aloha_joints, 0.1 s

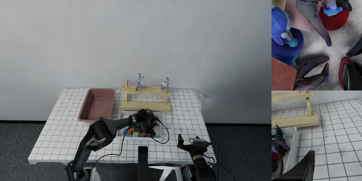R joints -3 2 0 1 25 7, 169 -307 148, 92 -5 -38, -10 -99 -11, 100. L joints -55 124 -91 -4 55 -9, 244 -77 47, 0 -14 -99, -71 -69 10, 4. Camera -103 14 882, 66 -2 -76, -2 -100 1
[-0.966, 2.157, -1.584, -0.074, 0.959, -0.151, 0.04, -0.048, 0.032, 0.000, 0.016, 0.442, 0.123, 1.00]

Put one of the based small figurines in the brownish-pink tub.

[-0.955, 2.139, -1.645, -0.071, 1.046, -0.144, 0.00, -0.048, 0.032, 0.000, 0.016, 0.442, 0.123, 1.00]
